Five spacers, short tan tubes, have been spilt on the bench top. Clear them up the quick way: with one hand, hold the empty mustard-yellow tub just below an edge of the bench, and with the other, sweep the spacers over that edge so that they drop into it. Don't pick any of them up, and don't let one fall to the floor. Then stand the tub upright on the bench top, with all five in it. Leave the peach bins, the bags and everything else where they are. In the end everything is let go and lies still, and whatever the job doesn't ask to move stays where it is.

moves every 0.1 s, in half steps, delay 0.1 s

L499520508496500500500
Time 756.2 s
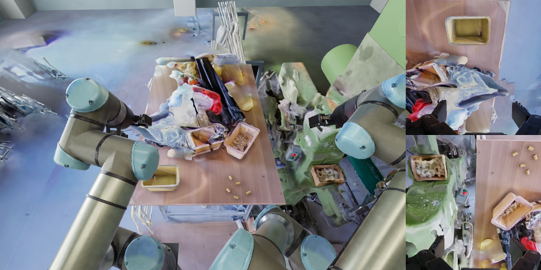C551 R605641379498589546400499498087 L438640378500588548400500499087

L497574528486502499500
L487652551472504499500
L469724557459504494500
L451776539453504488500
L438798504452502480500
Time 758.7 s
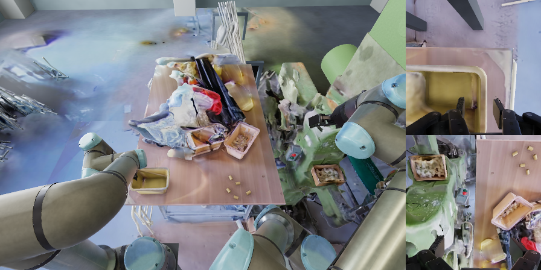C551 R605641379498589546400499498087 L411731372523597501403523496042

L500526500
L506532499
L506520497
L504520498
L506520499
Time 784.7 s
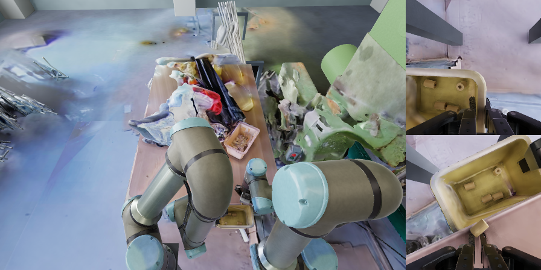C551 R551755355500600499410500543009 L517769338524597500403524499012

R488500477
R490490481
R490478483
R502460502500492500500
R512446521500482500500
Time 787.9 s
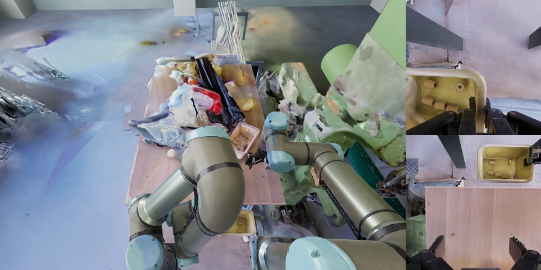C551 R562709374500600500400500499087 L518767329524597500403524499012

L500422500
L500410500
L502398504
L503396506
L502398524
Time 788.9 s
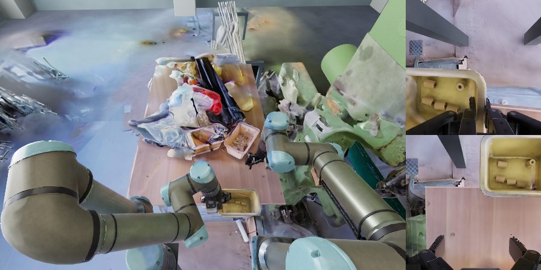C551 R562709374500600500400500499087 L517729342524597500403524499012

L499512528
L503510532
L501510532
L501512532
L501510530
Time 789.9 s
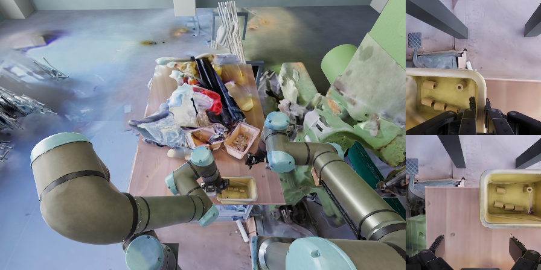C551 R562709374500600500400500499087 L517733357524597500403524499012

L501510530
L501510530
L501512530
L501514530
L501518528
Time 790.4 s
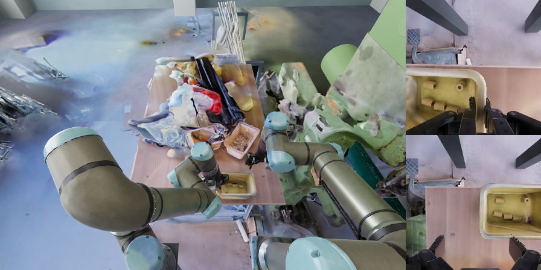C551 R562709374500600500400500499087 L517735364524597500403524499012

L500520526
L500514518
L501512510
L500510502
L502510500
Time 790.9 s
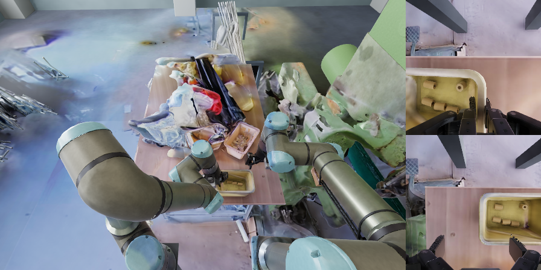C551 R562709374500600500400500499087 L517739369524597500403524499012

L500508500
L500506498500500500523
L500506498500500500523
L500504498500500500523
L500504500500500500513
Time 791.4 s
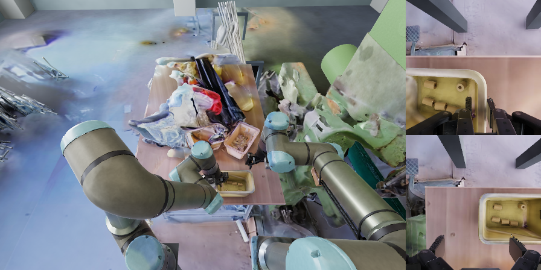C551 R562709374500600500400500499087 L517740369524597500403524499028

L494482499498500500513
L490464499498500500513
L480422500500500500540
L476398500500500500540
L472378501502500500539
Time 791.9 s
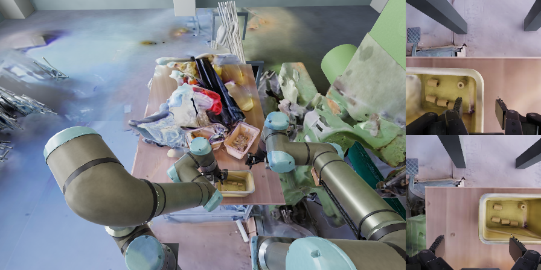C551 R562709374500600500400500499087 L515731369524597500403524499055

L472380501500500500526
L478404498500500500513
L482428500
L492466499
L496486500
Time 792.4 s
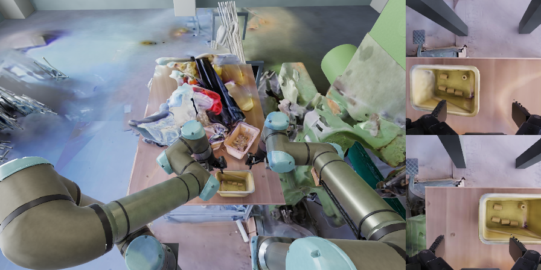C551 R562709374500600500400500499087 L509710369524597500403524499087

hold
hold
hold
hold
hold
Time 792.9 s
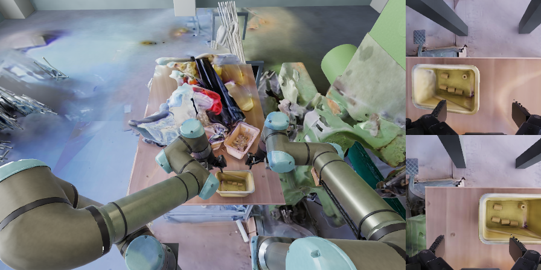C551 R562709374500600500400500499087 L509709369524597500403524499087

hold
hold
hold
hold
hold
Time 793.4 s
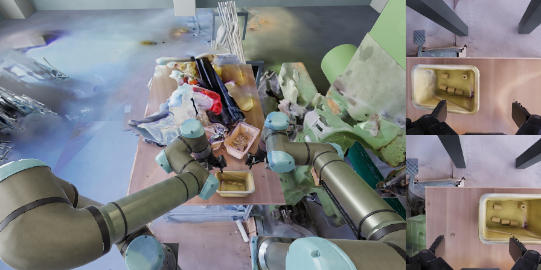C551 R562709374500600500400500499087 L509709369524597500403524499087

hold
hold
hold
hold
hold
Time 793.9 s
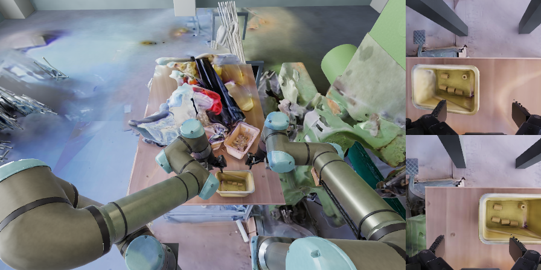C551 R562709374500600500400500499087 L509709369524597500403524499087

done
